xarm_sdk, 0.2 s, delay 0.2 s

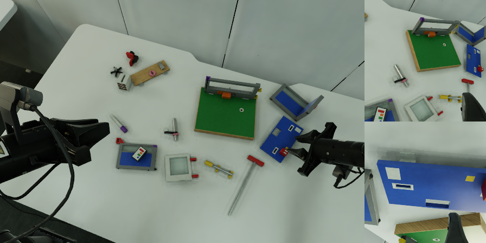R 464 -254 74, 26 44 -86, -94 33 -12, 38. L 263 187 361, 71 -43 -56, -16 -87 46, 24. Camera 164 -1 733, 38 13 -92, 31 -95 0
right.set_servo_cartesian([464.2, -254.4, 74.4, -172.2, 30.0, -105.3])
right.set_gripper_position(325)
left.set_servo_cartesian([262.5, 186.6, 360.6, 140.6, -43.2, 19.2])
left.set_gripper_position(203)

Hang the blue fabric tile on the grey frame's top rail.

right.set_servo_cartesian([447.2, -258.4, 59.9, -178.6, 30.2, -110.7])
right.set_gripper_position(328)
left.set_servo_cartesian([262.5, 186.6, 360.5, 140.7, -43.3, 19.0])
left.set_gripper_position(204)
